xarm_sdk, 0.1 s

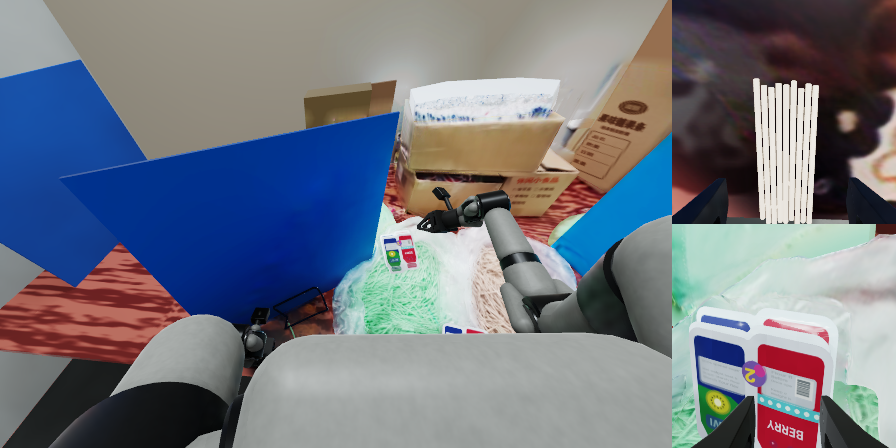R 594 -241 231, 41 53 -74, 37 -84 -40, 27. L 253 277 48, 14 -1 -99, -6 -100 0, 49. Base. Camera 64 58 792, 70 0 -72, -1 -100 0
right.set_servo_cartesian([594.2, -240.6, 231.1, -151.8, -32.6, 7.5])
right.set_gripper_position(251)
left.set_servo_cartesian([253.3, 277.2, 48.5, -180.0, -8.1, -3.4])
left.set_gripper_position(463)
base.move(0.0, 0.0, 0.0)

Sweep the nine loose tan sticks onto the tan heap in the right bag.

right.set_servo_cartesian([571.3, -250.6, 245.1, -151.9, -33.1, 7.5])
right.set_gripper_position(259)
left.set_servo_cartesian([250.0, 275.5, 35.5, -180.4, -7.6, -3.3])
left.set_gripper_position(466)
